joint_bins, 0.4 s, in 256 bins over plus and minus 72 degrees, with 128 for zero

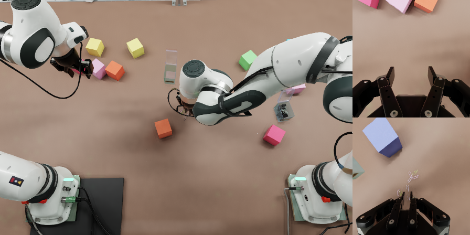R joints 38 29 19 -119 -15 147 110, 306 -29 41, -1 1 -100, -67 -74 0, 20. L joints -19 -22 -1 -148 0 127 -14, 380 391 241, 0 0 -100, -12 -99 0, 63. Camera -95 17 1036, 35 1 -94, 0 -100 -1

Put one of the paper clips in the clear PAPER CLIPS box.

127 128 129 128 127 128 129 58 128 128 128 128 128 128 128 179
